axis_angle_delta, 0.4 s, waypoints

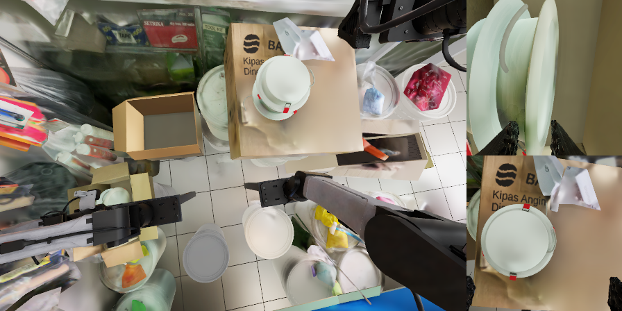R 267 -281 342, 54 -4 -84, -1 -100 4, 94. L 16 503 -249, 9 -1 -100, 4 -100 2, 25. Camera 57 -4 568, 14 -10 -98, -15 -99 8

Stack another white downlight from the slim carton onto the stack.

right position: 0.0 0.0 0.0; rotation: 0.23 -0.97 -0.05 0.1
left position: 0.2 0.2 -0.8; rotation: 0.06 0.14 -0.99 0.5; gripper: 2.6
